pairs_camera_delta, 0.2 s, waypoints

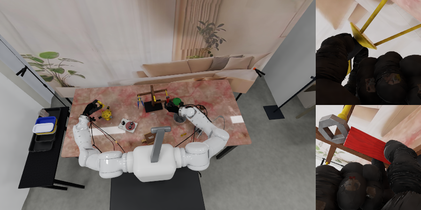R 87 -24 1474, -18 -56 80, 98 -20 8, 16, tips 17 -129 196, 10 -162 195, 8 -122 129, 21 -120 123, 32 -118 111. L -474 -5 1395, 92 -34 18, -38 -79 47, 14, tips -2 126 187, -5 159 188, -1 122 125, 9 123 120, 18 125 101. Camera 1426, -2 -51 -86

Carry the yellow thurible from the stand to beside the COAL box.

R: position x=+0 y=+0 z=+0 grip=-16 thumb thumb_x=+0 thumb_y=+0 thumb_z=+0 middle middle_x=+0 middle_y=+0 middle_z=+0 | L: position x=+1 y=-6 z=-10 rotation rx=-0.1 ry=+0.0 rz=+0.0 grip=-14 thumb thumb_x=+0 thumb_y=+0 thumb_z=+0 index index_x=+0 index_y=+0 index_z=+0
